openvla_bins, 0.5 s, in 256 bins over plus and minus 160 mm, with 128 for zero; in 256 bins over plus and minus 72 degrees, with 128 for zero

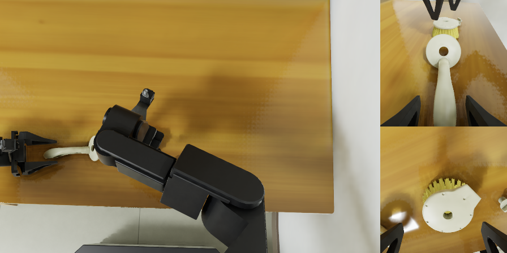R -132 35 972, 0 24 97, 92 39 -10, 86. L -342 64 1005, 95 -3 31, 12 96 -25, 49. Camera 1019, 0 -25 -97

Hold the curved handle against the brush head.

126 130 130 126 107 45 224 128 128 128 128 128 128 127
